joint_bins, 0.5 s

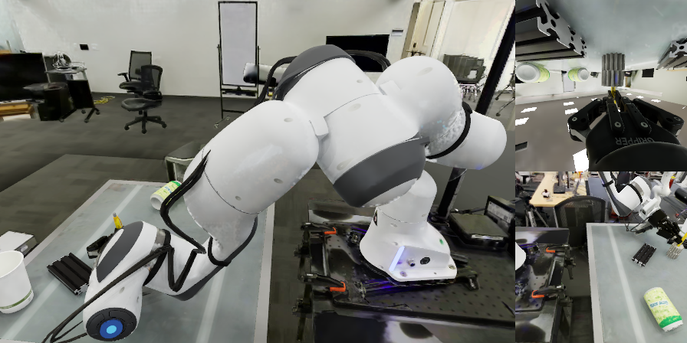R joints 57 64 -40 -95 -55 127 137, 695 61 87, 49 -84 -24, 87 50 0, 14. Camera 287 593 573, 9 -88 -47, -99 -11 1

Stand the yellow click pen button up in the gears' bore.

128 129 128 129 128 127 126 153
